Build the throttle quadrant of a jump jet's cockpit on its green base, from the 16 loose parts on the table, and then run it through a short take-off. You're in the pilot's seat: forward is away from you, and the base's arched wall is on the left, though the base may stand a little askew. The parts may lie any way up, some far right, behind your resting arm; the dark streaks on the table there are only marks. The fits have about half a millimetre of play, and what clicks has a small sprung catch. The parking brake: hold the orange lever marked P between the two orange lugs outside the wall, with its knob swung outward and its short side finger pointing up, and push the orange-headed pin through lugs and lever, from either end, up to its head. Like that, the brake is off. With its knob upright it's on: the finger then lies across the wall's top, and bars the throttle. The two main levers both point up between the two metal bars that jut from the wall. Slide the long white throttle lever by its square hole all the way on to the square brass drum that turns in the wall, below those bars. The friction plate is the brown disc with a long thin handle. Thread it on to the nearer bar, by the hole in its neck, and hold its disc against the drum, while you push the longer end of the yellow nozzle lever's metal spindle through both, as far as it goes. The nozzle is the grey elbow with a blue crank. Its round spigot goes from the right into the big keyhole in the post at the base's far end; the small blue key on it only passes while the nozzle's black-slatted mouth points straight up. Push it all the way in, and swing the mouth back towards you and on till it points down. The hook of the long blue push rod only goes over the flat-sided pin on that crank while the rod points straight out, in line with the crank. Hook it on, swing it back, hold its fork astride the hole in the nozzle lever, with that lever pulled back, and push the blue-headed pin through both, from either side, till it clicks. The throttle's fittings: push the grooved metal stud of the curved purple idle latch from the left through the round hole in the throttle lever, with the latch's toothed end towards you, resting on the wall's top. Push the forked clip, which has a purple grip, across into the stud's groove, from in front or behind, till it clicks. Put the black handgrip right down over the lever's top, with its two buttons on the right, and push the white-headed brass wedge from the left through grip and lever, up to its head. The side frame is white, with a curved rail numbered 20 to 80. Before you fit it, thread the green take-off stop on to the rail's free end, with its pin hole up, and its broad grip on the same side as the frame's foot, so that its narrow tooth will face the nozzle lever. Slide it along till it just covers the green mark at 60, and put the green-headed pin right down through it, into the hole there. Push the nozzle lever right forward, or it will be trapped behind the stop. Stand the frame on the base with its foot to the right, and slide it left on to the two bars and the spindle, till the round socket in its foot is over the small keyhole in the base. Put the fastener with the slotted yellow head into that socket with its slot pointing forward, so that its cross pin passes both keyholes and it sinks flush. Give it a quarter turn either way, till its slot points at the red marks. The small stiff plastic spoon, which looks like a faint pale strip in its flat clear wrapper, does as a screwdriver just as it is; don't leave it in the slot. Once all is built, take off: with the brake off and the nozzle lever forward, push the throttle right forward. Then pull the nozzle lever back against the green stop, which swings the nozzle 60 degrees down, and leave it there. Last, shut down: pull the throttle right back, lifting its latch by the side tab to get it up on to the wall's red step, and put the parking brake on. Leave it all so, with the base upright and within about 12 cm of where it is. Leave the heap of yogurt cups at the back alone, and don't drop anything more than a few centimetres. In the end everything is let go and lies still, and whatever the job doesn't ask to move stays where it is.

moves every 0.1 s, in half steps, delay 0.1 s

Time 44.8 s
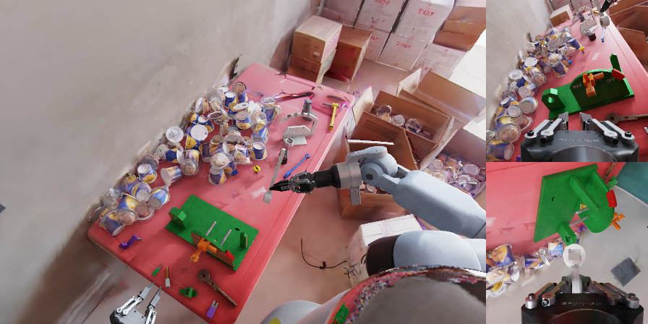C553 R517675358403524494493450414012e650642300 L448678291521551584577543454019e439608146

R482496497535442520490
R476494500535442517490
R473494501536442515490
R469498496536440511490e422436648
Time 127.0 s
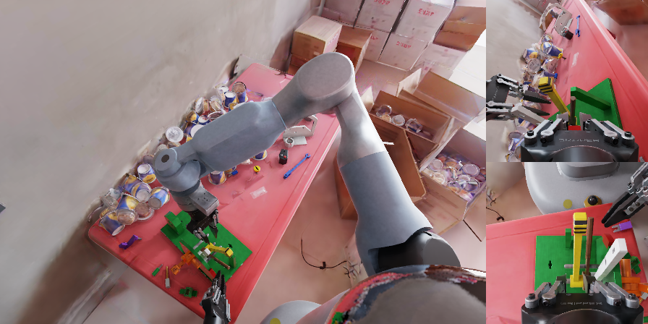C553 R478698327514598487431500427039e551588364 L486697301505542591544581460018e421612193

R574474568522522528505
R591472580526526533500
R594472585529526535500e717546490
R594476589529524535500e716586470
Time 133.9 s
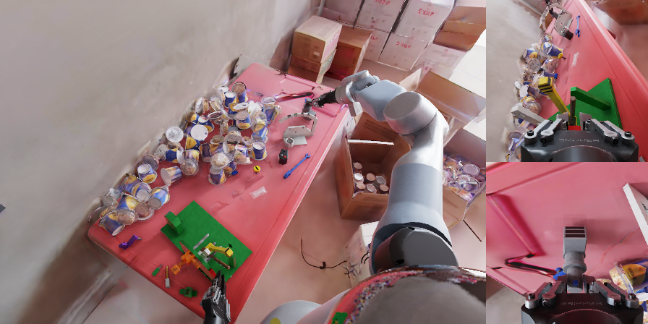C553 R571708488455568557422501437024e603616365 L486697301505542591544581460018e421612193

R500492500
R500490500
R500490500
R499494502
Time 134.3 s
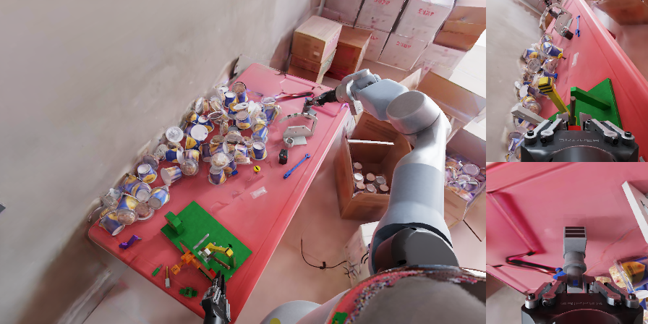C553 R571707488455569557422502437024e604616364 L486697301505542591544581460018e421612193

hold
hold
hold
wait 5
R485482507499498502490 L482486490508500503523
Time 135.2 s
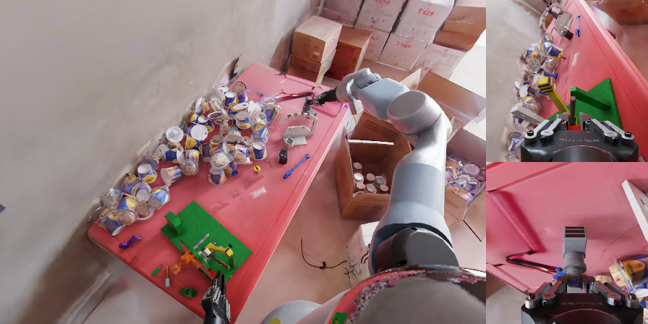C553 R571707488455568557422501437024e603615365 L486697301505542591544581460018e421611191

R471464514497498505490 L466472479515500506523
R444434517495494511490 L440458461529500511516
R425412516493490514490 L424444448541502514500
R414408504491490516490 L413450440544498518500
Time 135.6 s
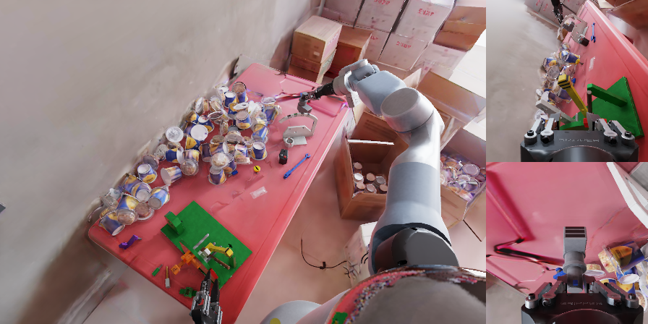C553 R560696490447568551426492433024e599614366 L477687294506520598537590479041e423610179

R412416490490490515490 L415452441545498519500
R419432476488490514490 L417452445551500518500e519534438
R423442471491490513490 L414454448554500520500e514552456
R430452461488490514490 L422470465551498521500
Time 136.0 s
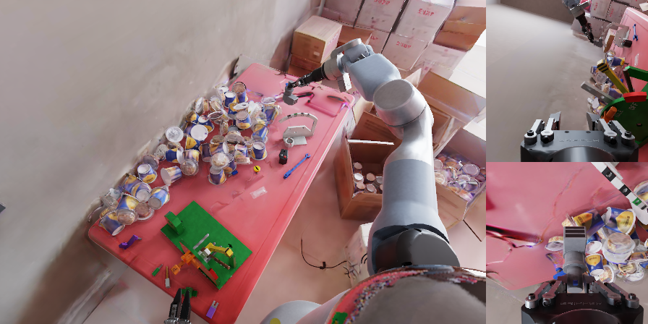C553 R544682485438567541432480429024e594611368 L461675283506482598524596516041e427615168

R430458454488488514490e499476497 L434480483548498519500
R424460445486486513490 L460504511533500513500e495576525
R413462432484486513490 L478522531517500507500e499574519
R403460418483484515490 L490526539508500503500
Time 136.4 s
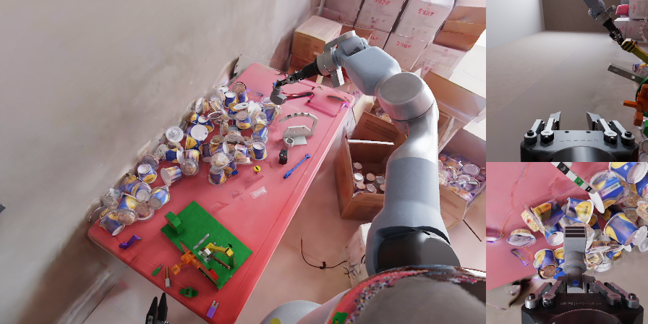C553 R528673474429564529441467427024e596606367 L452674284509459591516590540041e426627171

R400460406480482515490 L499528543
R403464398479482512490 L502524536e505544506
R403468394481482514490 L502518528e512544489
R407472389482480512490 L494510513
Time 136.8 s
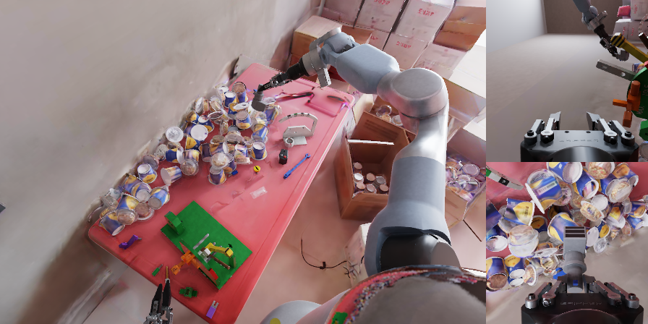C553 R509666455421560511453451426024e599602365 L453679291509458590515590540041e426635174

R409476386479480510490e499472494 L497502505
R410476384480482508490e493466495
R417486381482482505490 Le513518475
R420490376479480505490 Le516522470
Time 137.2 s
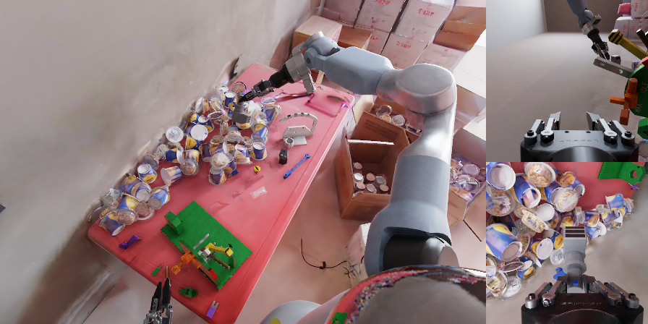C553 R492662432417556493465439429024e599598364 L453679292510458590515590540041e427638172

R421490375479480505490e481470499 L494500498
R422490373482482502490e474460499
R431498372483482500490
R433500368481482499490 Le510512482
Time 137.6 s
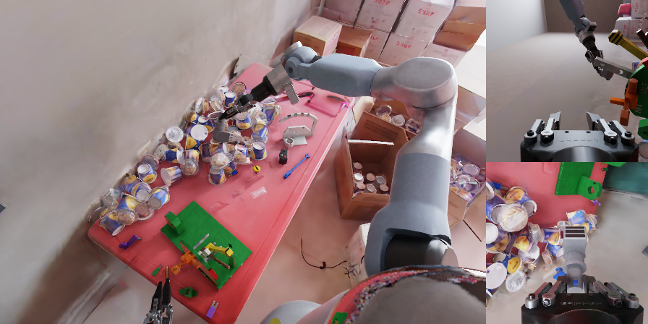C553 R476660407418551475475428435024e594592364 L453679292509458590515590541041e429641169

R436502368481482499490e456460501 Le512514479
R438502365482480497490e445450498
R444508366483482496490
R447510366483484496490
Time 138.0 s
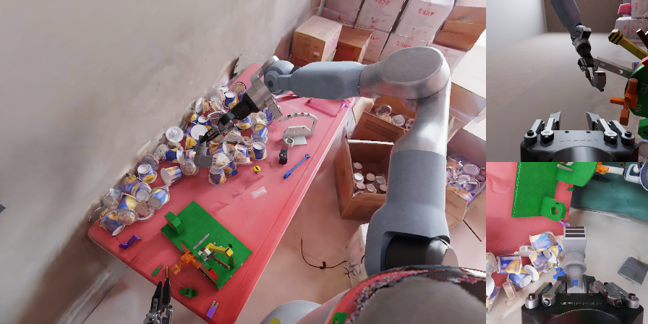C553 R463660381422548459482421442024e586585364 L453679292509458590515590541041e430642167

R450514361483482496490e437462496 Le509510487
R453512360483482496490e428458491 Le511512484
R460518361486484493490
R469522362486486493490
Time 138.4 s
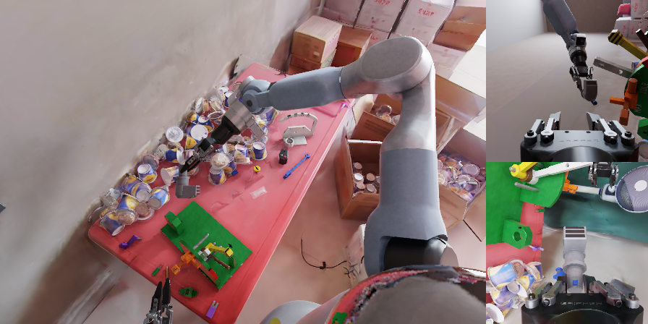C553 R453663354429545446485415450024e574579363 L453679292509458590515590541041e431643165

R471520356486484493490
R477522358487484494490e433478488
R483524359487486494490e431480487
R497524378490488493490 Le509510487
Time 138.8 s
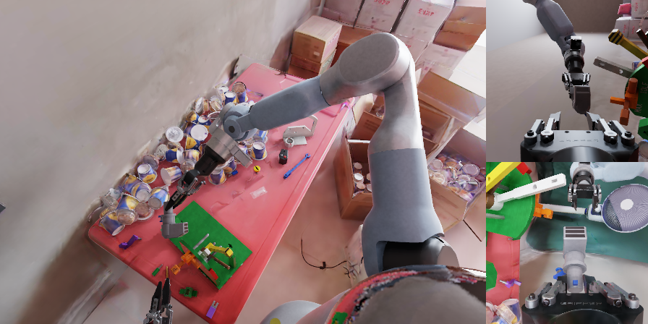C553 R447666326436542436486411456024e563576361 L452679292509458590515590541041e432644164

R504524396493490493490 Le510512485
R505516423493494495490
R507512441495496497490
R505506472
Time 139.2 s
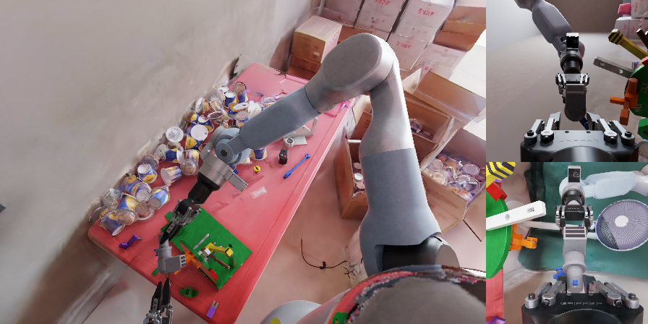C553 R448670311440542431484410459024e556575360 L452679292509458590515590541041e433645163

R502500487
hold
hold
L503500507
L505498511
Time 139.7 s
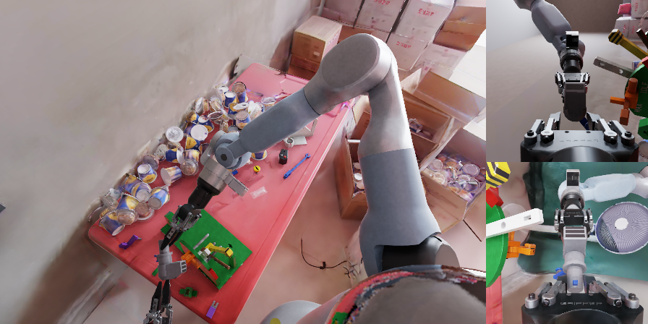C553 R448671309441542431484410459024e555575360 L453679292509458590515590540041e433645163

L503498509498500499500
L502496508
L502492511
L500492510
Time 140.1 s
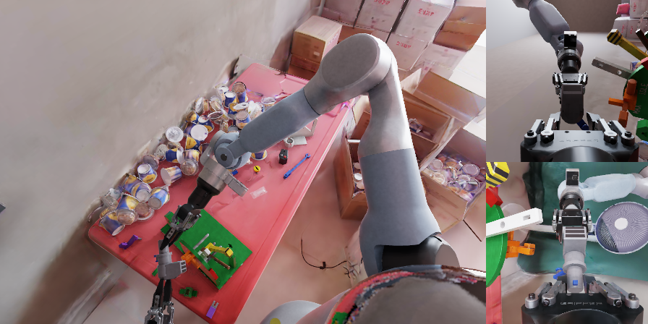C553 R448670309441542431484410459024e555575360 L453679294509459591516591539041e433646164

L502492511e505510496
L503492514e504512498
L502494508
L502494508
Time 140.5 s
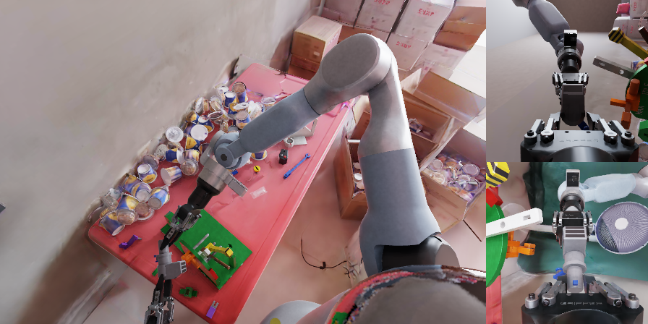C553 R448671309441542431484410459024e555575360 L453678296509459591515590540041e433647164

L502492511
L502494508500500500460
L502496504502500501460
L502498501500500500463
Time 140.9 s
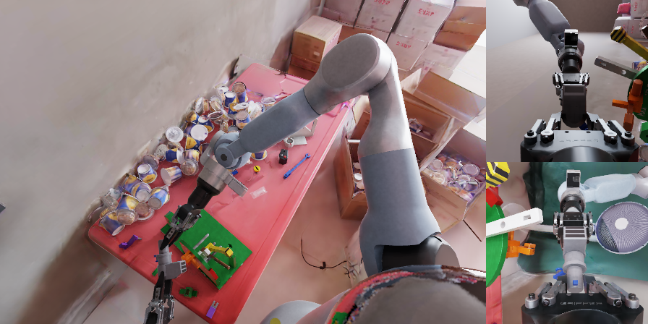C553 R448671309441542431484410459024e555575360 L453677297509459591516590540038e433647164

L502498501500500500463
L502498501500500500463
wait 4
R500500500500500500514
R500500500500500500511
R500500500500500500509
hold
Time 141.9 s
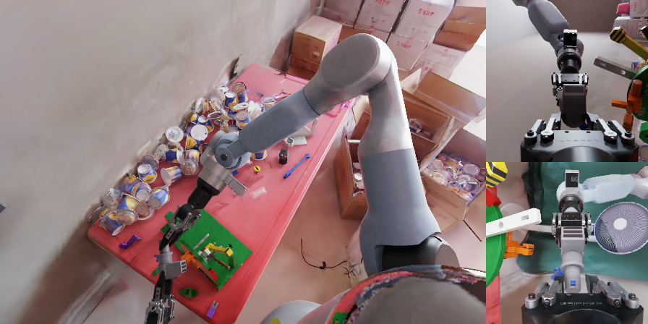C553 R448670309441541431484410460033e556575360 L453678297509459591516591539038e433647164

hold
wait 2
R511494515
R524486529
R525480534
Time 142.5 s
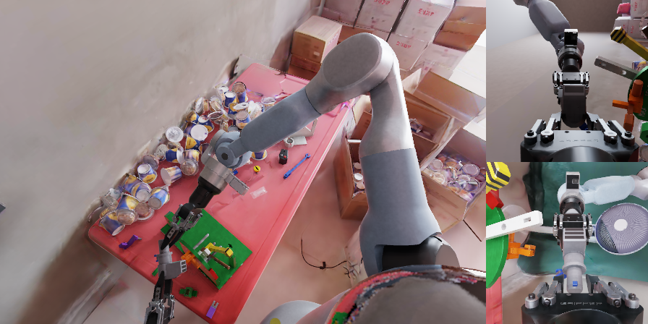C553 R451669311441542430484410460033e558575360 L453677297509459591516590540038e433647164

R520482531
R509488518e509488494
R502496508e497490493
hold
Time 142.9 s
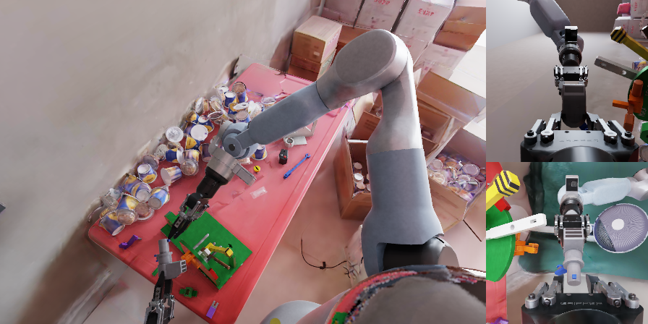C553 R453667315441542431484410460033e562573360 L453677297509459591516590540038e433647164

hold
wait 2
R504496501508516506508 L493496517
R510492500515532510508 L484490533501502498490
R524488487515538513505 L478484543
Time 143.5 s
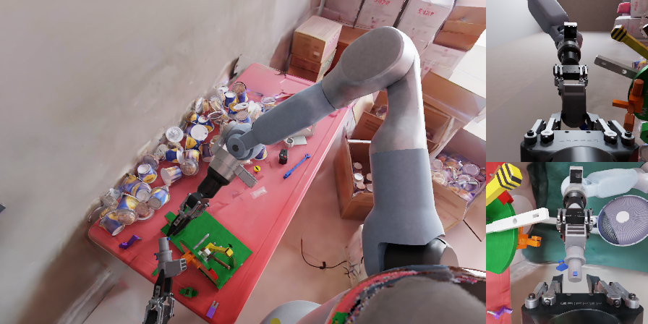C553 R453667317431543442482412456040e568571358 L452676301509458590517590540038e432647167

R526488484519542515500 L474484545
R524488483514536512500 L472482551503502499490
R522490479509526508500 L470482557504504498490
R512496486505512503500 L465480568504504498490
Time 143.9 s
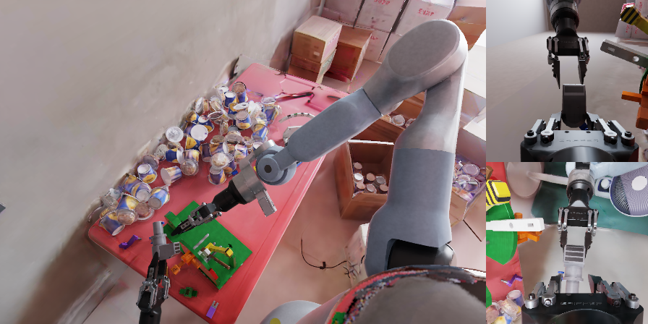C553 R456664317414541468478416450041e582569356 L447673311510457590519589541038e430648175

R507500486 L462478576504504498490
Re508506503 L456472591505502496490
Re508508503 L453470603507502493490e498530584
L462472593508498491490e507536578
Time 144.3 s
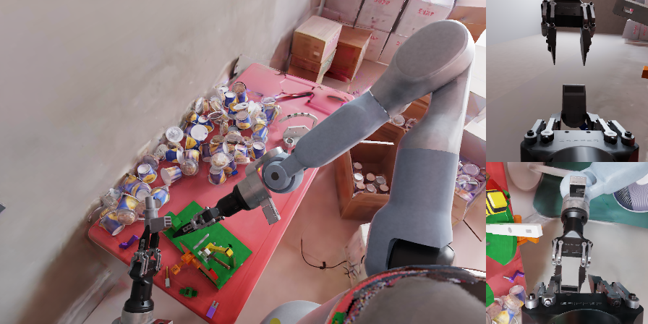C553 R457664316414541469477416451041e584569356 L440667329511453587524587544038e428652188

L468482578510492490490
L493496539505484489490
L508500510502476487490
L531508473496478488490
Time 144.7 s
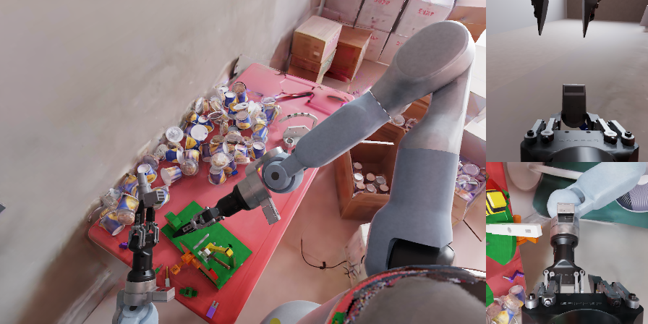C553 R457664316414541469477416451041e584569356 L437665339497449586525583551038e430658196

L545510449495480489490
L541512438496484492490
L540510442496490492490
L531510448496492495490
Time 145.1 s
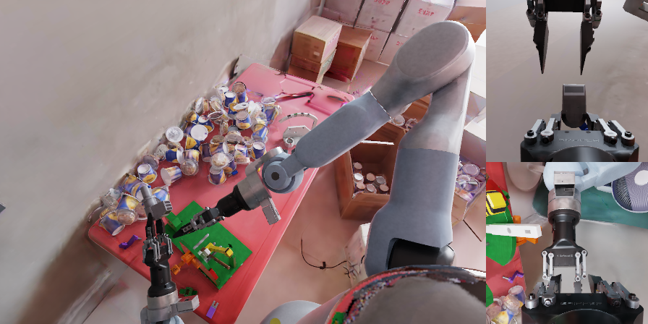C553 R457664316414541469477416451041e584570356 L444667329483452586522583551038e432661188

L530508450496494495490
L526510455497494498490
L524508458497496498490
L521508463497496498490
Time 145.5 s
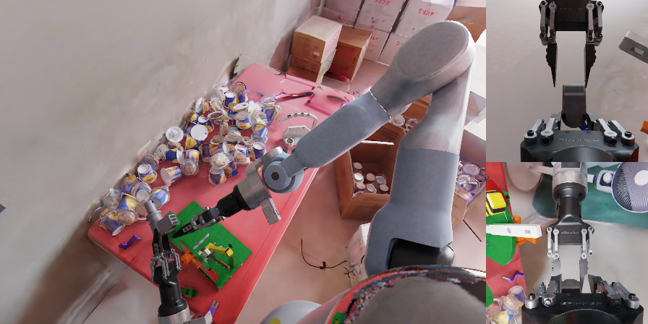C553 R457664316414541469477416451041e584570356 L449668320478455586522584550038e434661180

L520506465e513506467
L516508470e512508472
L505512472499498497490
L500506486
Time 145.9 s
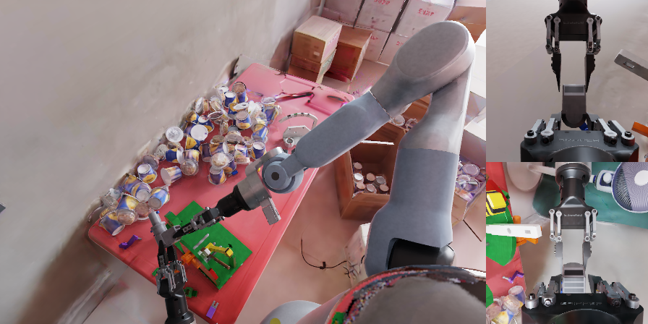C553 R457664316414541469477416451041e584570356 L452670313476455586521584550038e436662175

L501502496
hold
hold
R497500501
R494502498
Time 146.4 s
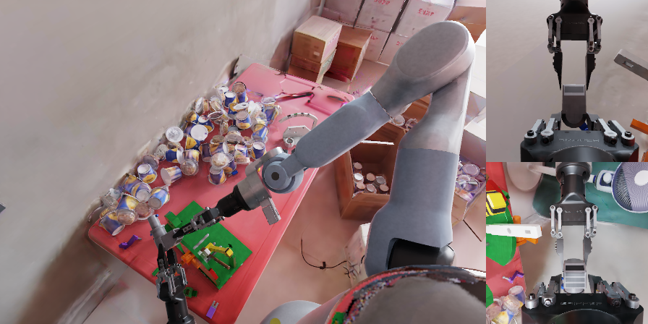C553 R457664316414541469478416451041e584570356 L452670313476455586522584550038e436662174

R491504499
R492502502
R492502502
R491504503
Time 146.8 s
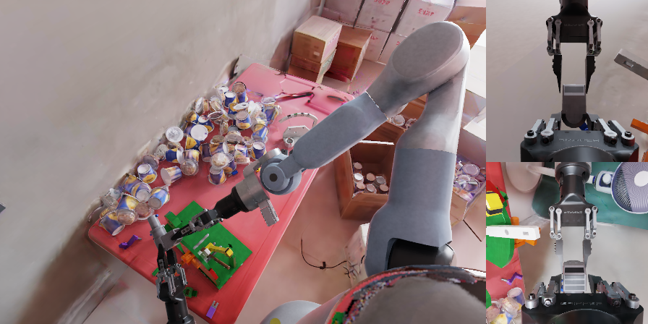C553 R455665315415541468478416451041e582570357 L452670313476455586521584550038e436662174

R489504502
R492502502
R493502500
R492504502
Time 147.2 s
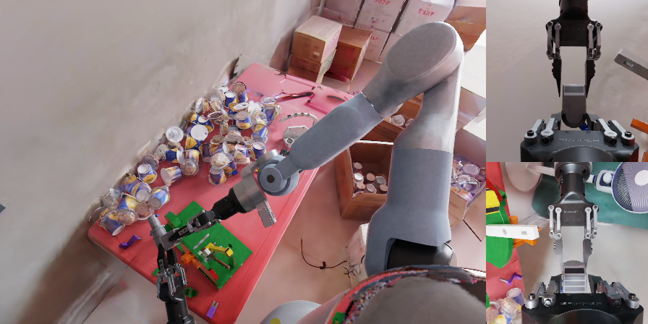C553 R454666314415541468478416451041e580570357 L452670313476455586521584550038e436662174

R490504500
R492502502
R492502502
R491504503
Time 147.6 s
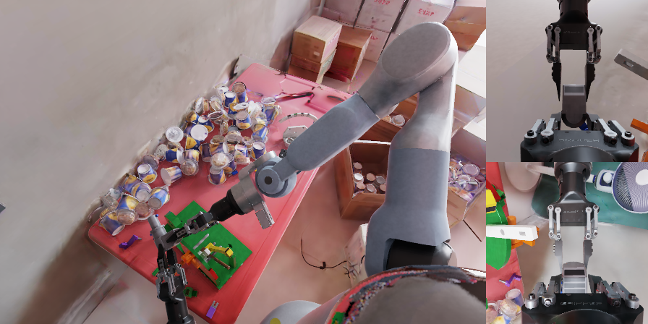C553 R453666314415541468478416451041e578571358 L452670313476455586521584550038e436662174

R492504502
R493502503
R496500502502502501460
R498500503502502501460
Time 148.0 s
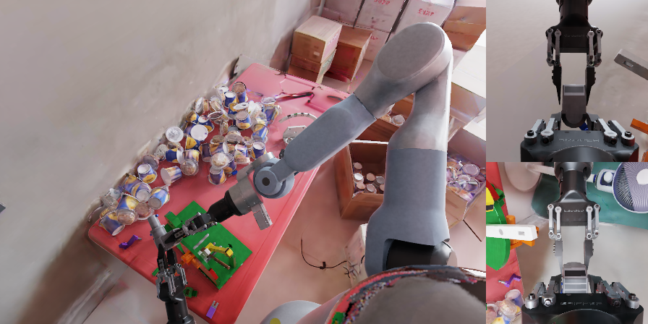C553 R452667314414541469478416450035e577571358 L452670313476455586521584550038e436662174

R499500502500500500466
R499500502500500500466
R499500502500500500466
hold
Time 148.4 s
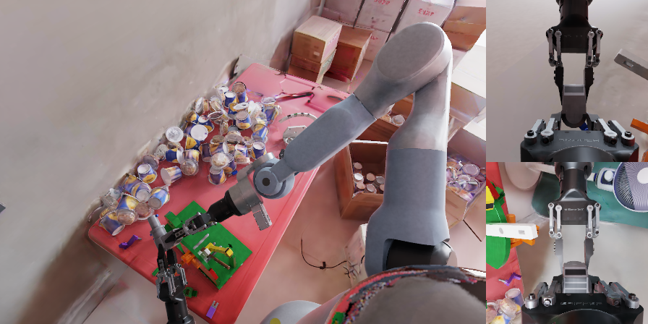C553 R452667314414541469478416450035e577571358 L452670313476455586522584550038e436662174

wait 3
L500500500500500500514
L500500500500500500510
L500500500500500500508
hold
hold
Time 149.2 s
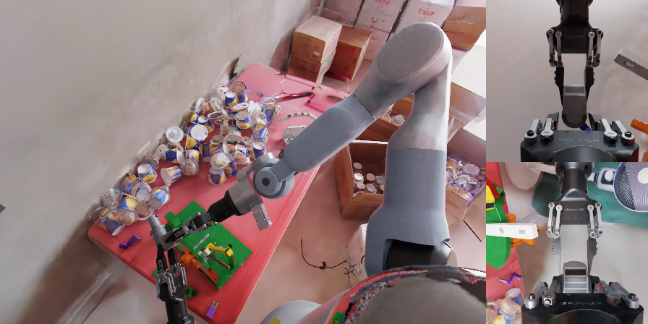C553 R452667314414541469478416450035e577571358 L452670313476455586522584550046e437662173

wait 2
L504510483
L508518467
L512526462
L512522465
L509514480
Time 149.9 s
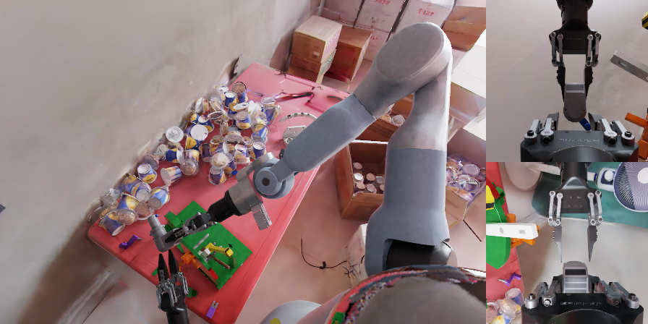C553 R452667314414541469478416450035e577571358 L453673306476455586521584550046e437662171

L505508493
hold
hold
R503492514509488497490 L493506485488506499500
R506484526520476492490 L484508470476512496500
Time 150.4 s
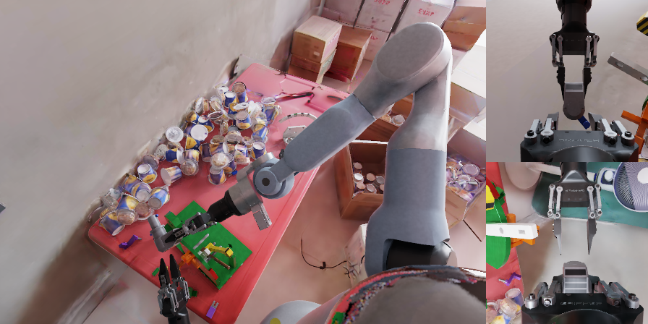C553 R453667313416543466478417448035e576569356 L454675304477458588523585546046e438657165

R505478559534462490490 L475506458461518493500
R510480577542452485490 L479504456451524490500
R507488599546450486490 L479496456452524491500
R505494601546450486490 L483492461456522494500
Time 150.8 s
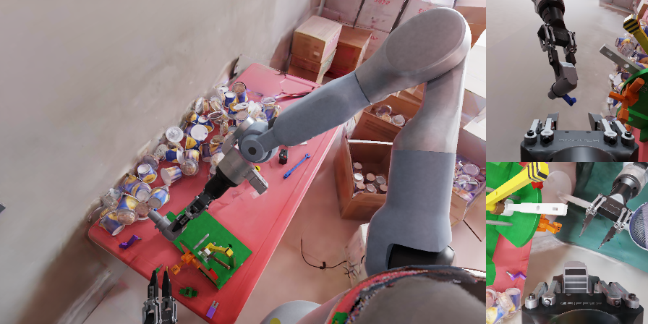C553 R456665325436562454494437423035e572560350 L449678295491492599534593511046e440637148

R507508599545450485490 L484494467459520493500
R504514596545450485490 L482490470462518495500
R506524594545450485490 L481492472463518497500
R506530589545448485490 L479494471465518495500
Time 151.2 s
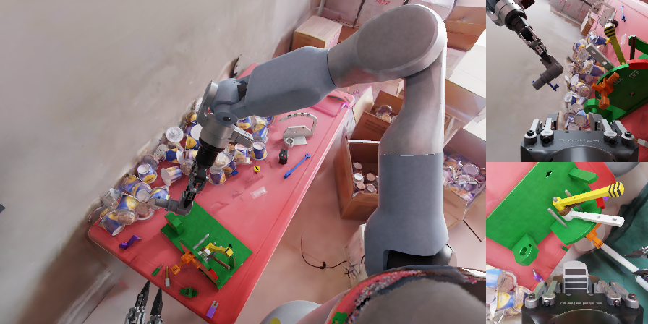C553 R460669343463583458522464409035e557557346 L447679288506523597539589476046e447624136

R504544586543448484490 L476496468465518495500
R502554582543448484490 L470498467463518497500
R500576573543450484490 L471496472472514498500
R501594569543450484490 L474496477481508499500
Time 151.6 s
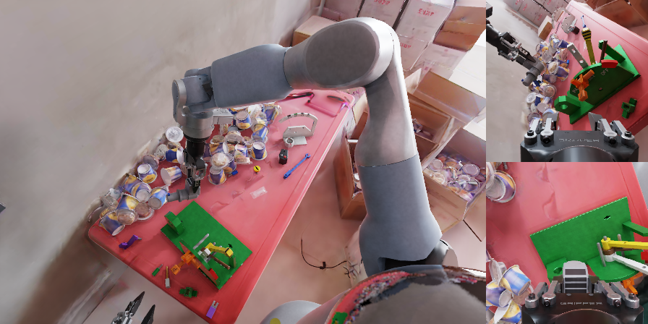C553 R462680359486597478554488417035e538559342 L443678281520546586538577450046e449621134

R500606549535458485490 L485500487490504500500
R497608532528466488490 L491496499
R496592517518478491490e456548514
R494574501511486495490e475546522
